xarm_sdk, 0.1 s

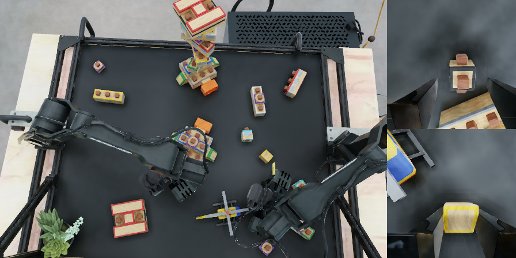R -163 -205 16, 14 31 -94, 92 -39 1, 31. L -94 63 49, 0 0 -100, 78 63 0, 57. Camera -223 -13 959, 28 2 -96, 5 -100 0
right.set_servo_cartesian([-163.3, -204.8, 16.1, 179.5, -20.2, 67.0])
right.set_gripper_position(331)
left.set_servo_cartesian([-94.2, 62.8, 49.4, 179.8, 0.1, 129.2])
left.set_gripper_position(602)

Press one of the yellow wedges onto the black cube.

right.set_servo_cartesian([-163.2, -204.9, 16.2, 179.6, -20.2, 67.1])
right.set_gripper_position(0)
left.set_servo_cartesian([-94.3, 63.5, 42.9, 179.7, 0.1, 129.2])
left.set_gripper_position(615)
